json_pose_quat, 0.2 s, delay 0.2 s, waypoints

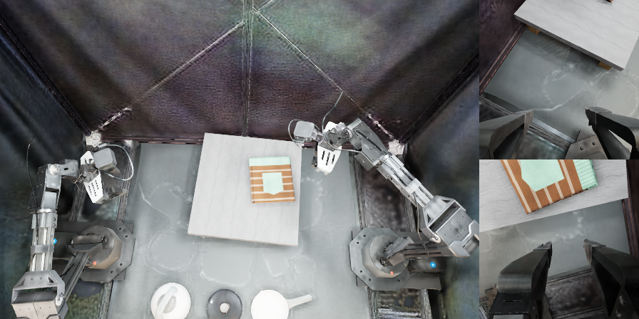R 240 -213 269, 6 24 -97, 96 -27 0, 33. L 164 369 245, 23 -53 -82, -90 -43 2, 60. Camera -211 2 1234, 42 1 -91, 3 -100 0
{"right": {"position": [0.240, -0.213, 0.269], "rotation": [0.079, -0.791, -0.599, -0.100], "gripper": 0.033}, "left": {"position": [0.164, 0.369, 0.245], "rotation": [0.168, 0.806, -0.509, 0.250], "gripper": 0.060}}

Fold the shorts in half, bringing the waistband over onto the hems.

{"done": true}
